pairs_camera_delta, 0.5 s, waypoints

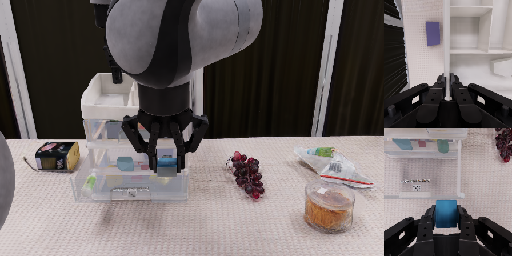R -41 55 587, 0 84 54, 100 -1 2, 30. L -171 -123 815, 0 92 39, 2 39 -92, 5. Camera 445, 0 -92 -40

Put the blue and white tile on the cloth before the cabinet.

R: position x=+36 y=+90 z=-3 rotation rx=+6.0 ry=-0.4 rz=+0.7 grip=-30 | L: position x=+1 y=+0 z=+0 rotation rx=+0.3 ry=+0.5 rz=+0.1 grip=-5
